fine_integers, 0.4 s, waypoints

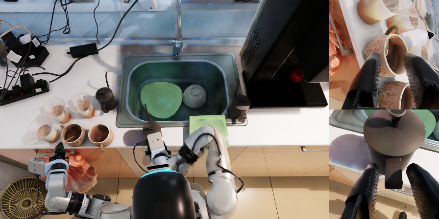R 258 20 78, 77 12 -63, 15 -99 0, 34. L 275 378 103, 82 26 -52, 58 -34 74, 27. Camera 11 -5 862, 44 -4 -90, -14 -99 -3
25757,2018,7777,-27692,-2146,-13284,3398,27453,37807,10315,19159,15481,12890,2699

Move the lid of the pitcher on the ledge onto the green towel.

27790,1299,13680,-26258,-5180,-12863,3424,27445,37815,10321,19163,15480,12895,2784
